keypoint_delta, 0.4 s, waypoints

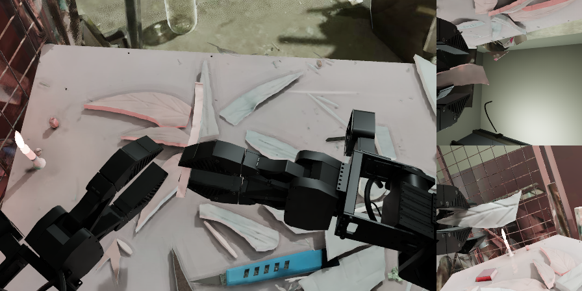R -32 601 260, -97 5 24, -2 96 -28, 27. L -78 612 275, 65 4 76, 0 -100 5, 65. Camera 777, 0 90 43, 100 0 0

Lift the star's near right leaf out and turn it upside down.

R500500500499507498500493502 L540504547500500499501492503
